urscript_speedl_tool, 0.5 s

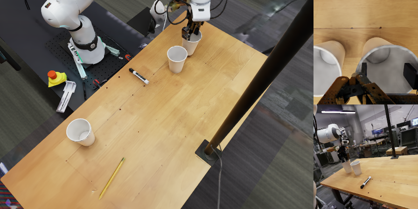R 145 776 725, -2 100 1, 67 1 75, 57. Camera 893, -1 90 44, 100 2 0

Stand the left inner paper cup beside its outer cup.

speedl(in_tool([0.001, -0.001, 0.022, 0.00, 0.00, 0.00]), a=5)
rq_move(80)
